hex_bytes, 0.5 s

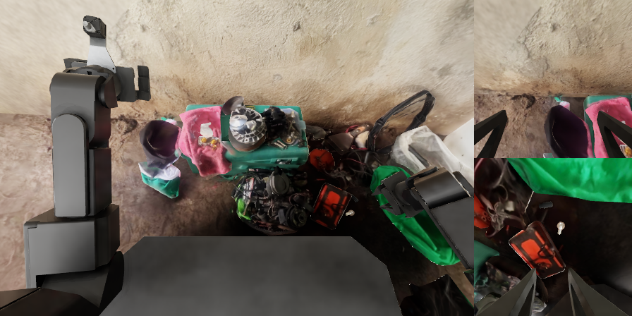R 411 583 198, -9 98 15, 43 18 -88, 35. L -261 320 399, -12 49 86, 99 16 5, 99. Base. Camera 760, 0 87 50, 100 0 0

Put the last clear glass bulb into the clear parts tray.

844963A3A80A802918A4480080080080080080001A8008007FD
